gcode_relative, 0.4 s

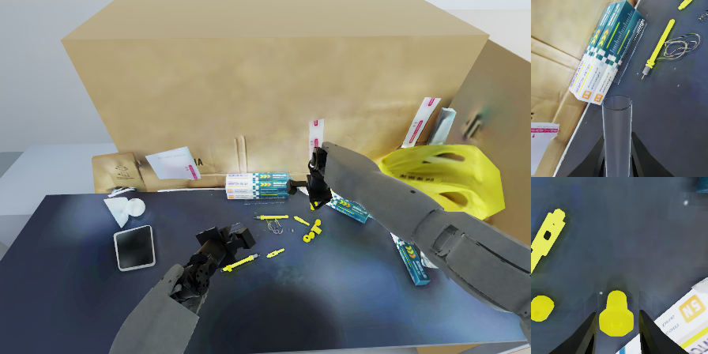R 721 -116 30, 0 0 -100, 100 5 0, 32. L 551 152 119, 85 -29 -43, -52 -47 -71, 19. Base. Camera 159 60 742, 69 0 -72, 0 -100 1

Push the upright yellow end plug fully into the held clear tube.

T1 G91 G1 X-0.5 Y4.3 Z1.3 A0.3 B0.0 C0.4 S0.0
T2 G91 G1 X0.0 Y0.0 Z0.0 A0.0 B0.0 C0.0 S0.0
